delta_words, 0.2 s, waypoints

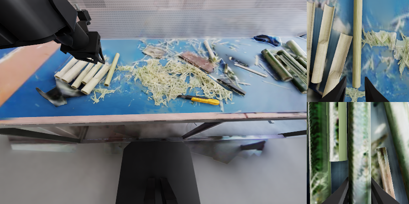R 741 291 284, 6 90 43, 99 0 -15, 30. L -214 208 308, 0 94 35, 100 0 0, 28. Base. Camera 305, -1 86 50, 100 1 0

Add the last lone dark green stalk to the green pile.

R right 1 down 2 near 1 tipaway 0 open 15 L right 0 B500500500
